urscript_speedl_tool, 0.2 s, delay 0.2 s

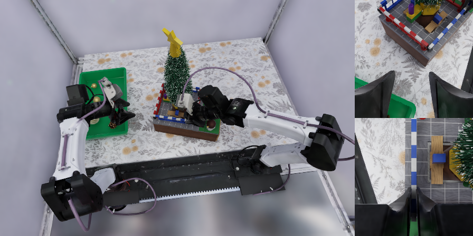R 26 735 364, -75 64 18, 19 -6 98, 7. L -204 675 390, 80 38 46, 50 -1 -87, 53. Camera 881, -2 89 46, 100 2 0

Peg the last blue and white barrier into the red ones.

speedl(in_tool([-0.014, -0.004, -0.007, 0.00, 0.00, 0.00]), a=5) # right
rq_move(255) # right
speedl(in_tool([0.000, 0.000, 0.000, 0.00, 0.00, 0.00]), a=5) # left
rq_move(93) # left
